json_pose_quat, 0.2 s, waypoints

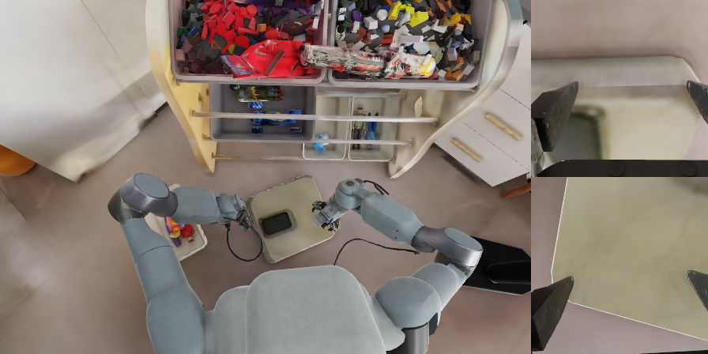R 309 -197 85, -12 20 -97, 83 55 0, 93. L 360 102 65, 7 -22 -97, 96 28 0, 87. Camera 102 48 1452, 29 -3 -96, -9 -100 0
{"right": {"position": [0.309, -0.197, 0.085], "rotation": [0.102, -0.470, -0.875, -0.057], "gripper": 0.093}, "left": {"position": [0.360, 0.102, 0.065], "rotation": [0.094, 0.597, 0.793, -0.070], "gripper": 0.087}}

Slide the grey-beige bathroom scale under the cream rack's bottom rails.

{"right": {"position": [0.308, -0.197, 0.085], "gripper": 0.092}, "left": {"position": [0.359, 0.104, 0.065], "rotation": [0.093, 0.597, 0.794, -0.069]}}
